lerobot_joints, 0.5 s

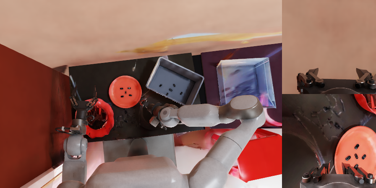R joints 2 42 -96 111 -17 -26 -14, 317 -54 66, 29 41 -86, 58 65 50, 31. L joints 98 -74 -34 -129 -10 17 2, 418 210 319, 96 -15 -26, -16 -99 -1, 89. Camera 273 -44 1408, 7 -1 -100, -10 -99 0
{"right_j1.pos": 1.8, "right_j2.pos": 41.9, "right_j3.pos": -95.6, "right_j4.pos": 110.5, "right_j5.pos": -17.4, "right_j6.pos": -26.4, "right_j7.pos": -13.8, "right_grip.pos": 34, "left_j1.pos": 97.8, "left_j2.pos": -74.3, "left_j3.pos": -33.9, "left_j4.pos": -129.2, "left_j5.pos": -10.4, "left_j6.pos": 17.2, "left_j7.pos": 2.1, "left_grip.pos": 100}

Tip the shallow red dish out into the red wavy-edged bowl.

{"right_j1.pos": -0.3, "right_j2.pos": 45.1, "right_j3.pos": -94.5, "right_j4.pos": 103.9, "right_j5.pos": -16.0, "right_j6.pos": -21.4, "right_j7.pos": -12.1, "right_grip.pos": 33, "left_j1.pos": 97.8, "left_j2.pos": -74.3, "left_j3.pos": -33.9, "left_j4.pos": -129.2, "left_j5.pos": -10.4, "left_j6.pos": 17.2, "left_j7.pos": 2.1, "left_grip.pos": 100}
